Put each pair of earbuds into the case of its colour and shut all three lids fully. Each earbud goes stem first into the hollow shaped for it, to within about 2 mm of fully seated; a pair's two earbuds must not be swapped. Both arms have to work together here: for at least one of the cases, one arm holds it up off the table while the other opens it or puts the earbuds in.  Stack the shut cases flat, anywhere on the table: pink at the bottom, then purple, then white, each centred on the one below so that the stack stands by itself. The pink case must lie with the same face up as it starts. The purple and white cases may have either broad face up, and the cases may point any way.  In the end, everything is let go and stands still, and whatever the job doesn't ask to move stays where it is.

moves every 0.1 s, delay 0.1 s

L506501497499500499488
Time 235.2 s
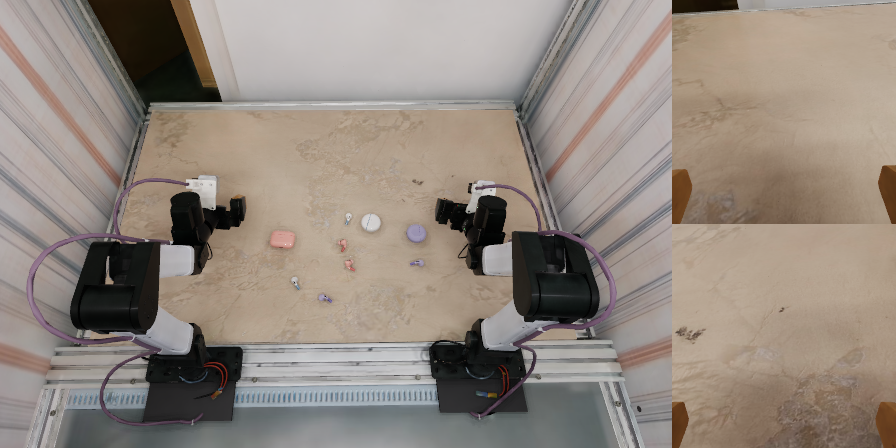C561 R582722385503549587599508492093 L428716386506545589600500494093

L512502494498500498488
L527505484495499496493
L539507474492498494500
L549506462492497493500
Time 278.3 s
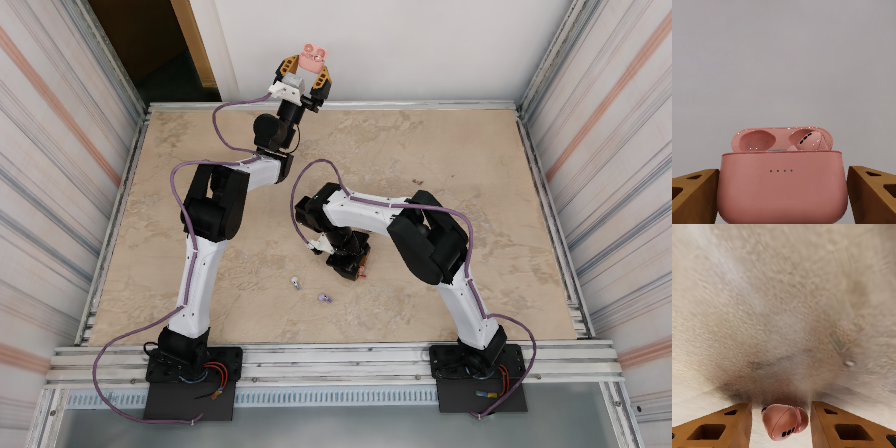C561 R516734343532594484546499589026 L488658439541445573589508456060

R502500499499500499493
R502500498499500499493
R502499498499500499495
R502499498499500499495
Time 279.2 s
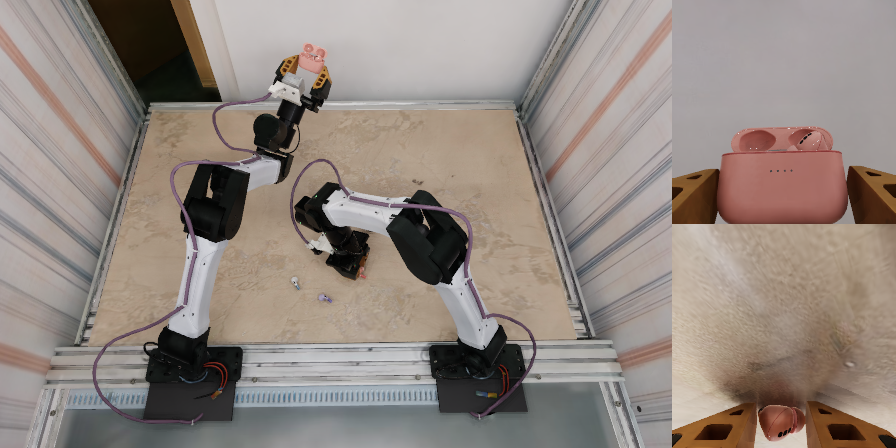C561 R516734343532593484547499589022 L488658439541445573589508456060

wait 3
R500496500501500501500
R500493500502500502500
R499486500503500504500
R499479500504499506500
R500458509512505510500
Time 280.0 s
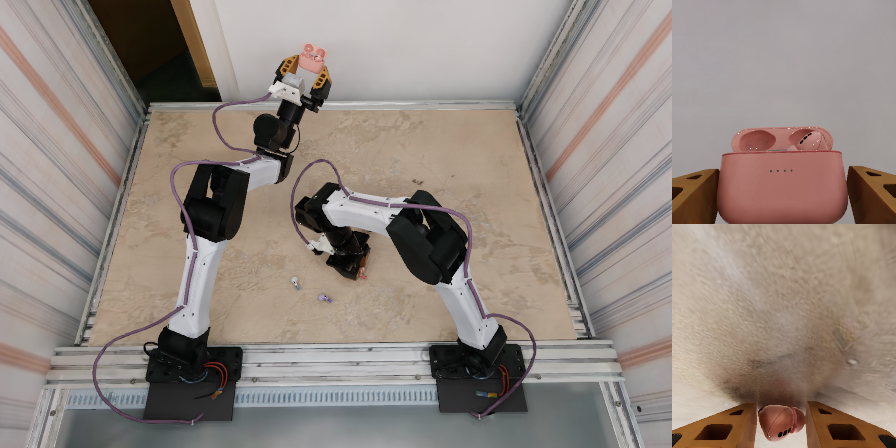C561 R516734343532593484547499589022 L488658439541445573589508456060

R501438516518511513500
R507420530527522516500 L506501499
R513413539531530517500 L512502497
R522411546534538516500 L530505491501501500490
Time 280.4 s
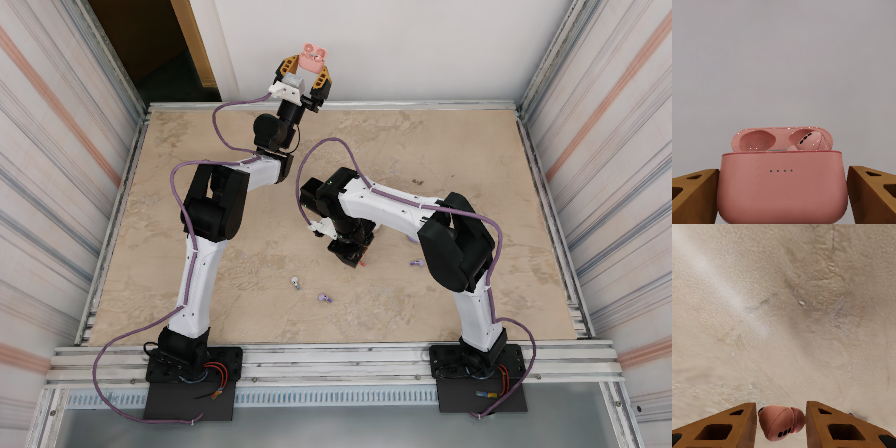C561 R515718347519598495557493582022 L488658439541445573589508456060

R526410550535542516500 L547508485502501501490
R534412550535546516500 L565512477502501501490
R541414550535550516500 L573517472503501501490
R548418546534552516500 L573519469502501501490
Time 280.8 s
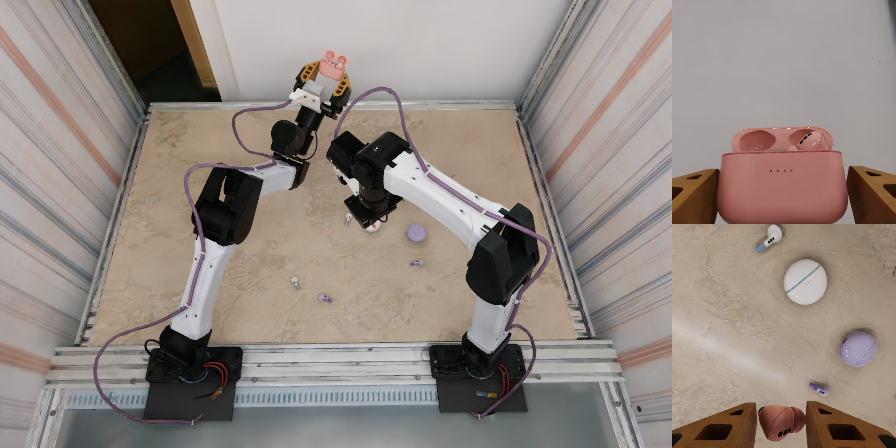C561 R523693361506598519586485549022 L503660433545445571587509452060

R552419544534553516500 L569518467503501501490
R556423540534554516500 L564516465503500501490
R559425537534554517500 L561515462503500500490
R562432534533556516500 L560516458502501500490
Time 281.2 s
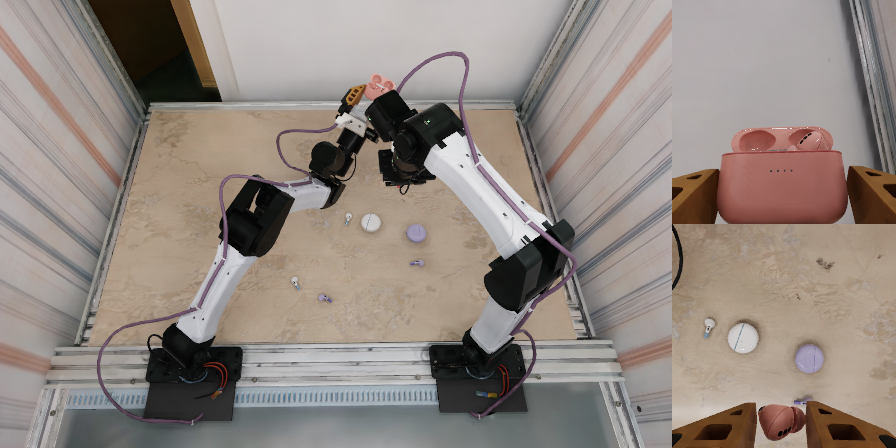C561 R538674373509591540600491496022 L528666420550445567584512447060

R565436533533557516500 L560517454502501500490
R561450533530553512500 L558518451502501500490
R556463534526549509500 L556518449502501500490
R540477529519534505500 L548518451502501501490
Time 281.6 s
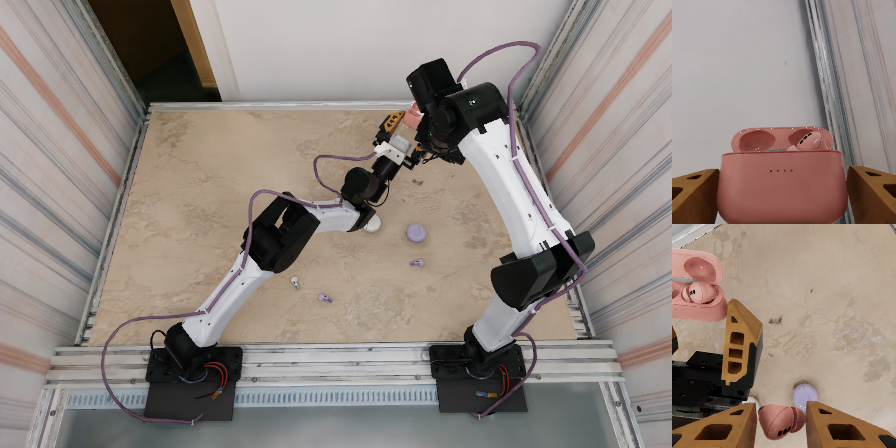C561 R556660382523583551584510446022 L549671404555445563580514442060

R527487526513522502500 L542517455501501501490
R514489517510510499500 L529513467501500500490
R507485513509504498500 L520509478501500499490
R505488510508502498500 L509506490
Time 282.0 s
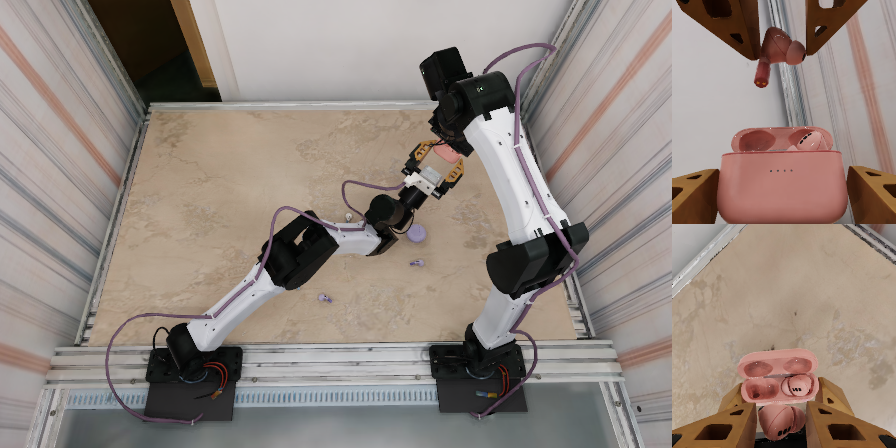C561 R563661386531582549571514431022 L563675388559445559577515438060

R505494510506502497500 L503504498500499499490
R505506509502502495500 L501503500
R505518509498502494500 L501504500
R506520508498501494500 L501504500
